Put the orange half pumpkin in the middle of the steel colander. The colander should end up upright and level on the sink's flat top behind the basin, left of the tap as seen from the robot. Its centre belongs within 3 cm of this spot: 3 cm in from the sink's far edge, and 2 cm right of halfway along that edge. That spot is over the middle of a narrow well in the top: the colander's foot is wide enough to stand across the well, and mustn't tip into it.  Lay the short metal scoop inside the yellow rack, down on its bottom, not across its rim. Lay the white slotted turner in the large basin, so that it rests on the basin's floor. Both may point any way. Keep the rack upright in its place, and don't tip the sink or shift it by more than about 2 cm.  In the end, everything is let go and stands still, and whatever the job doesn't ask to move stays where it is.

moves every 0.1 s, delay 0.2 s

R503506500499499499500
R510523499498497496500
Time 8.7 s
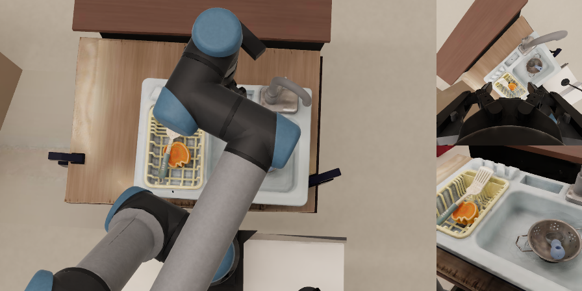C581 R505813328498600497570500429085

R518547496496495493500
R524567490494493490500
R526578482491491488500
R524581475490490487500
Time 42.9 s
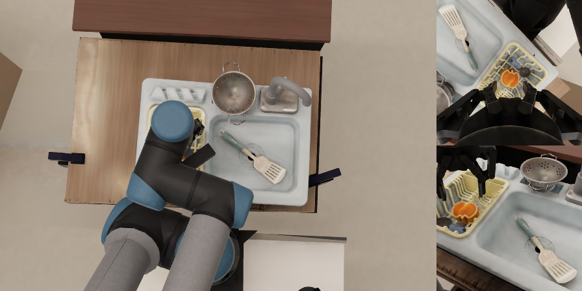C581 R483862304496600497420495440063

hold
R500500498502493498500
R499500497503487497500
R499504497503485497500
R499509498502489498500
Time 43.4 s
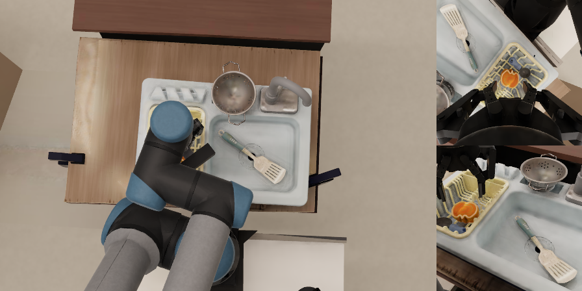C581 R483862303498600498424497435063

R500513499501494499500
R500514499
R500515499
R500515499
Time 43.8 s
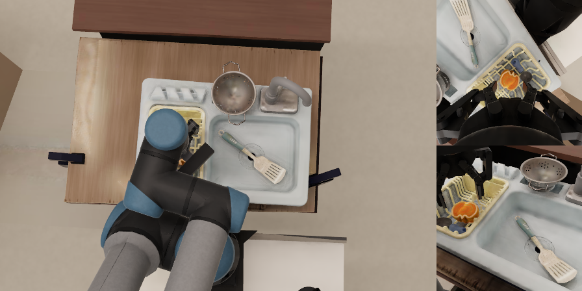C581 R483865303500600500431500427063

R500513500
R500511500
R500508500
R500507499
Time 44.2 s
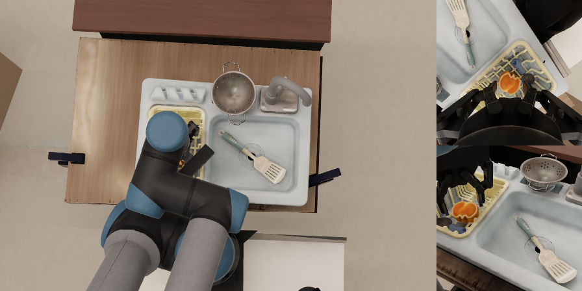C581 R483870303500600500431500427063

R500503499
R500501499
R500498500500500499460
R500496500500500499460
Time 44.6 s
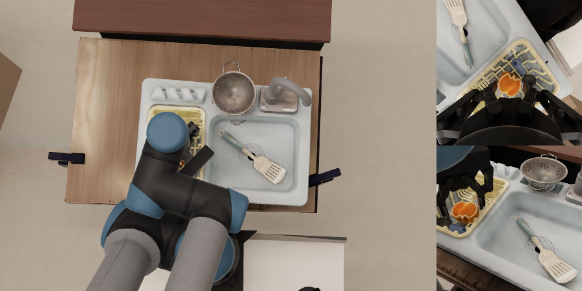C581 R483871303500600500431500427063

R500496500500500500460
R500497500500500500460
R500497501500500500460
R500496501500500500460
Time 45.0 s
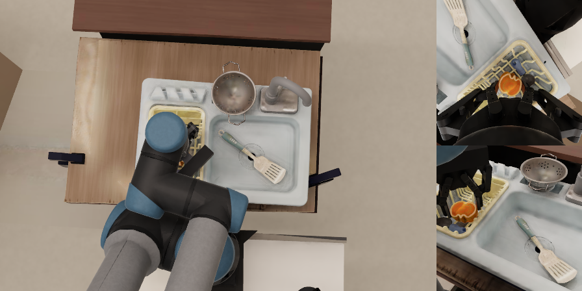C581 R483870302500600500431500427054

R501493501
R501491501
R501488501
R500487501
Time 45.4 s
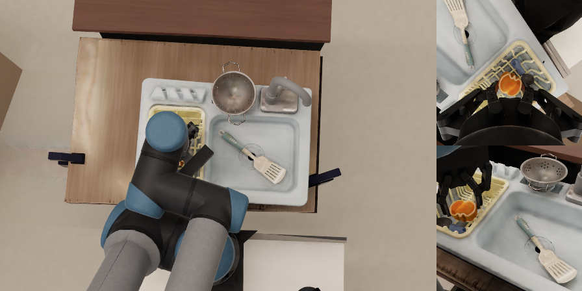C581 R483869302500600500431500427054

R500486501
R500486501
R500485501
R500485501
